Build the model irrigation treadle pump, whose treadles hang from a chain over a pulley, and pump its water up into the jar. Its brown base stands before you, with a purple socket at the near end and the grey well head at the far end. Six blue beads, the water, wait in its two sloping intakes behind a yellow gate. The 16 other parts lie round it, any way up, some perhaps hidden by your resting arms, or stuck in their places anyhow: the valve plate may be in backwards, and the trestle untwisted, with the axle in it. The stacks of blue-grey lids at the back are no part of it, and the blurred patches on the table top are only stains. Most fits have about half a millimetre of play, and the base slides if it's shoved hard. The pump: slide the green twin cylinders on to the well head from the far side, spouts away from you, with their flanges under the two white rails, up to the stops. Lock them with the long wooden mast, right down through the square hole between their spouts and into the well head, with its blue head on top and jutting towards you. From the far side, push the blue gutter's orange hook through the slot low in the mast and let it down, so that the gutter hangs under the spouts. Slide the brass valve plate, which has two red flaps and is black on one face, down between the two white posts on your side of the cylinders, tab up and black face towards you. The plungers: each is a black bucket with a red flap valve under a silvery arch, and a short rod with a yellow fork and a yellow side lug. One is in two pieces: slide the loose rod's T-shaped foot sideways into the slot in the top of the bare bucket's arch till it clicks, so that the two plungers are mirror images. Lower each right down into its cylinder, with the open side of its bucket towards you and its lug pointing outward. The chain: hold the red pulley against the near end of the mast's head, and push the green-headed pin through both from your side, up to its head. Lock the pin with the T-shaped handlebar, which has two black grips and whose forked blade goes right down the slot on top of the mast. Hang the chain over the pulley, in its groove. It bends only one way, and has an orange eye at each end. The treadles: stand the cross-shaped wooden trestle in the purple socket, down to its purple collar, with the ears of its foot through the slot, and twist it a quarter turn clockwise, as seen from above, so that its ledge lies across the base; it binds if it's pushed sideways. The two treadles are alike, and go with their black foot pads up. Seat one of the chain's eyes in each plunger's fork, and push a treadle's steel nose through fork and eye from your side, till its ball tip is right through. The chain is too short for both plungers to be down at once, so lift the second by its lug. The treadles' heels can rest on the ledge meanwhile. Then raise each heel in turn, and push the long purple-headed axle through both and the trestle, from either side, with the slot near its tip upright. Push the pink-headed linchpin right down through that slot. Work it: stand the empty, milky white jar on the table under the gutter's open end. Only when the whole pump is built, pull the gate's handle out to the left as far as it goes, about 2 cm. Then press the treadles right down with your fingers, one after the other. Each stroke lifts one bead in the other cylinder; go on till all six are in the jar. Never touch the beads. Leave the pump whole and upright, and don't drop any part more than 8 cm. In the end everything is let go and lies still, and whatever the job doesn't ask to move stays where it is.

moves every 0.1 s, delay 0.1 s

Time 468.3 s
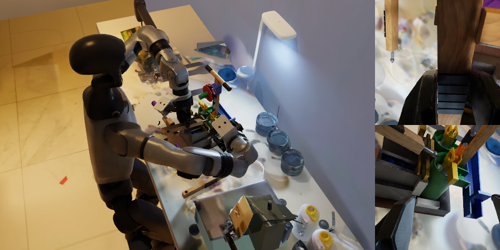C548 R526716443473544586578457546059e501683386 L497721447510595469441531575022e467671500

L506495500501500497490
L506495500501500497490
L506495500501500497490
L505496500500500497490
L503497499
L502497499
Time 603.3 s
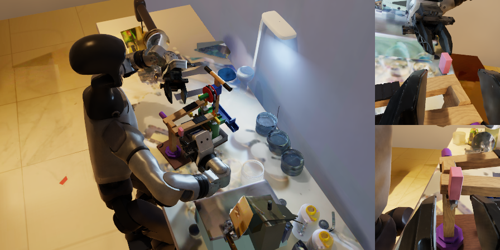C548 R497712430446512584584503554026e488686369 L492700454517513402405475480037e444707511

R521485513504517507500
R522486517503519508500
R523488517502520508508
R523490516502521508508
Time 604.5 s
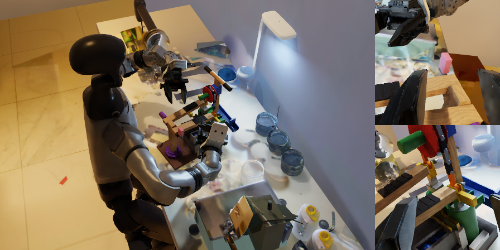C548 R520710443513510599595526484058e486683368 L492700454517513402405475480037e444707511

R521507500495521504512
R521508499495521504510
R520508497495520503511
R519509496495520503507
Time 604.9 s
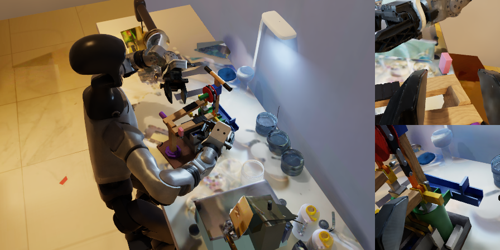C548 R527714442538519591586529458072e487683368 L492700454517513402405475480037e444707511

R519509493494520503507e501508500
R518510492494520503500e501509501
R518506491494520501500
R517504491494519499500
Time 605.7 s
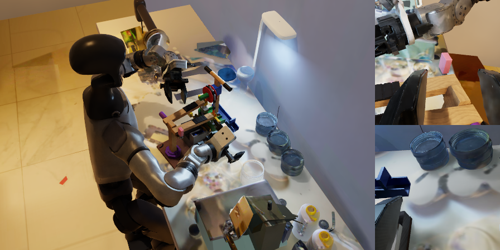C548 R539725434573538556552522417080e489688370 L492700454517513402405475480037e444707511

R509509482493519500500
R508509481492519500500
R505508481492519500500
R504508482493517500500
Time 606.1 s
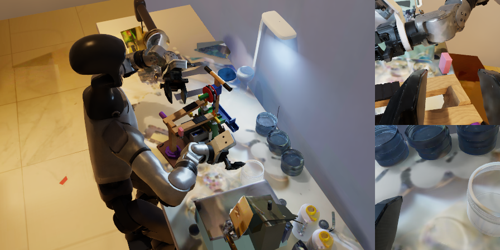C548 R541731427583546533530514405080e491691372 L492700454517513402405475480037e444707511

R504503486495513499500
R503502488496510499500
R501502490497509499500
R501501493498508499500
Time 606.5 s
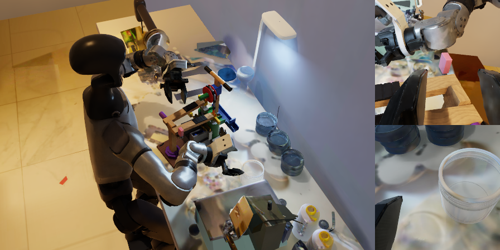C548 R541734422586549515514506401080e492694374 L492700454517513402405475480037e444707511

R501501494498507499500
R502499496499504499500
R502499497499504499500
R501501496498505499500e499509502
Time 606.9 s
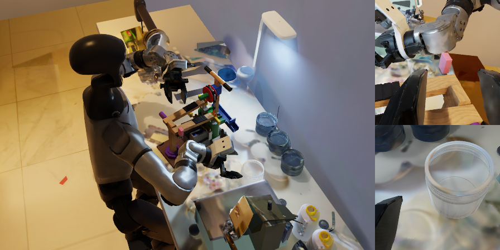C548 R541736420586550507507503400080e493696375 L492700454517513402405475480037e444707511

R500502496498506499500e500510503
R503497498499504498500
R504493501500501497500
R503493502
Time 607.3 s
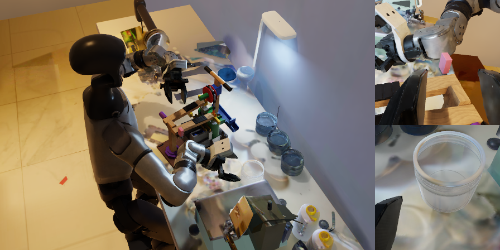C548 R540738418586551500501500400080e493698376 L492700454517513402405475480037e444707511

R503494502
R503494503
R503494503
R503494502
R503494502
R503494502
R503494502
R503494502
R502495502
R501496502
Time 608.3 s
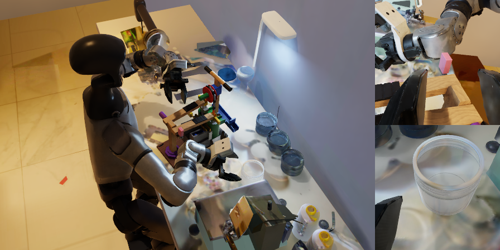C548 R541737418587550500501499400080e493698376 L492700454517513402405475480037e444707511

R501498501
R501498501
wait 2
R508503501
R516508501500501500500
R520512499
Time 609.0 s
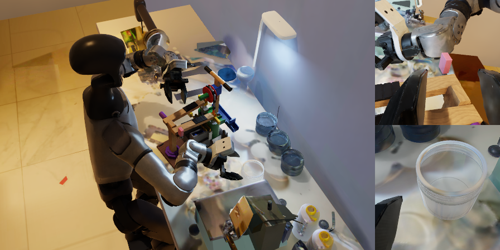C548 R542737418587549501501500400080e493698376 L492700454517513402405475480037e444707511

R519513498
R513508498
R511507499
R510507500
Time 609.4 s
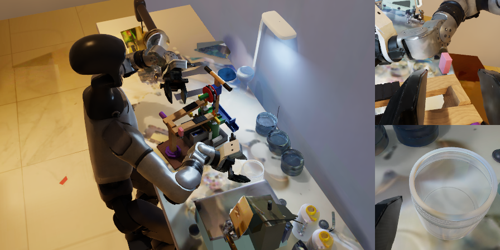C548 R548740418587549500500500400080e494700379 L492700454517513402405475480037e444707511

R510507500
R506505499
R505505500e498507501
R506505501e498508502
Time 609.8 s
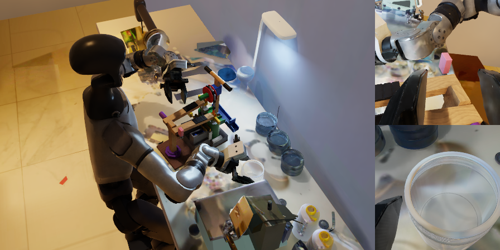C548 R551742418587549500500500400080e495701380 L492700454517513402405475480037e444707511

R508503500
R509501500
R507503500
R504502500500500500493
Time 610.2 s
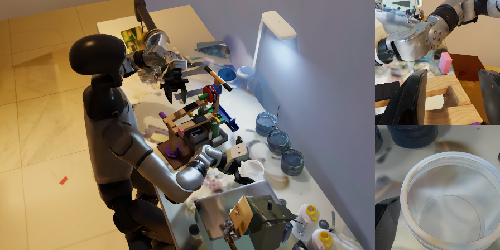C548 R553744418587550500500500400080e495703380 L492700454517513402405475480037e444707511

R503500500500500499493
R501499501501500500486
R501499501501500500486
R501499501501501500486
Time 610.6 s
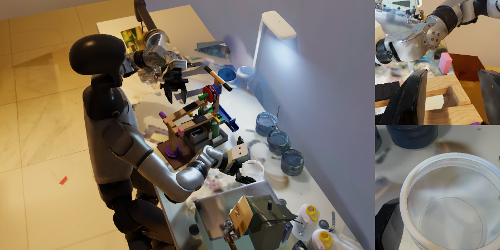C548 R554744418587549500500500400071e495703381 L492700454517513402405475480037e444707511

R501499501500501500493
R501499500500501500493
R500499500501500500493
R500499500
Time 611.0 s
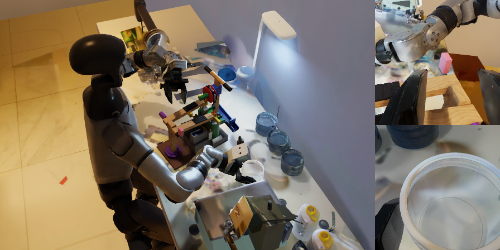C548 R554744418587549500500500400071e495703381 L492700454517513402405475480037e444707511

hold
hold
hold
R499492504 L501502506502498499500
R498485508 L502504512503496498500
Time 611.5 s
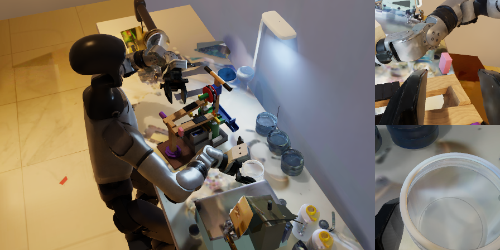C548 R554744418587549500500500400071e495703381 L492700454517513402405475480037e444707511

R498486511498494500490 L504510522506492496500
R499492512496489500490 L506514528508489494500
R499497512495485500490 L507520531509488493494
R498500515495484500490 L507523531509488493494
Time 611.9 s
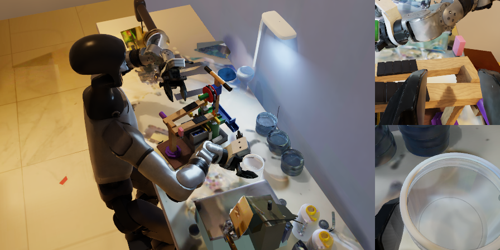C548 R554740422587549506508499400071e495700380 L493705461527519405407479470036e438707512

R499499512495486500490 L507521526508490493500
R499499513495485500490 L506523525508491493500
R499499512495485499490e499498498 L506527525508491494500
R499500512495486499490e499499498 L505527523508491495500
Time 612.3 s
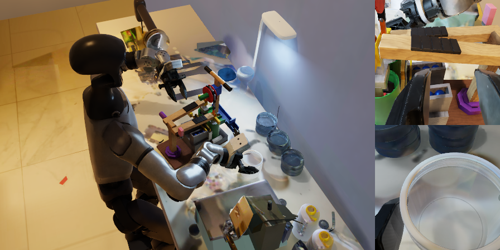C548 R553740426584550519526494404071e496698379 L494714471540525412411488457032e431709512

R501498513495484499490 L505528522507492495500
R502497515494481499490 L505531522507492495500
R502498509496487499490 L504522515505495496500
R500501509495487500490 L502520511505497498500
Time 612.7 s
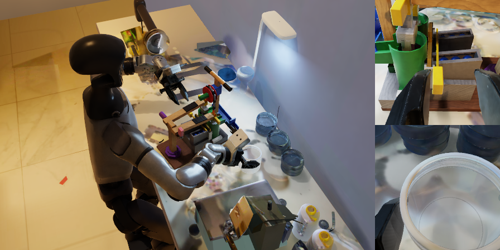C548 R553739431579551534545489411071e496697379 L496724478550528418415496447032e427712510

R500500512494484500490 L501520510504497498500
R500499514493480499490 L500516508503497499500
R500500514493479499490 L500508504
R500500513493479499490 L499503500
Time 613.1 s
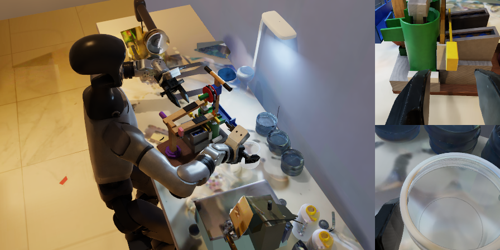C548 R552739437570553547563485424071e497694380 L497730481554530421418500443032e426714508

R501500513493480499490 L499502500
R500501514493480500490
R500501515493479500490
R500500513493481500490
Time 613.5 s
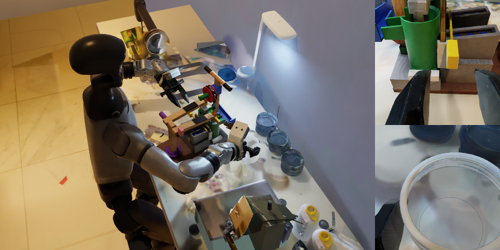C548 R551738442556556560580480444071e499692382 L497730482554530422418500443032e426714508

R501500511494483499490
R501501509495486499490
R501501508496489499490
R501501506498494499490
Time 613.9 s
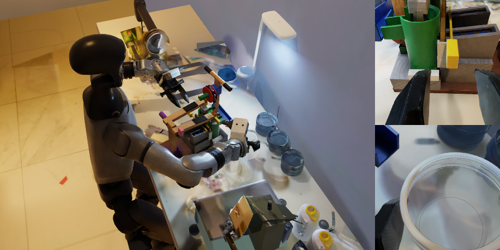C548 R550739447542561567590477464071e501692386 L497730482554531422418500443032e426714508

R501502504
R501502504
R501503504
R501504504
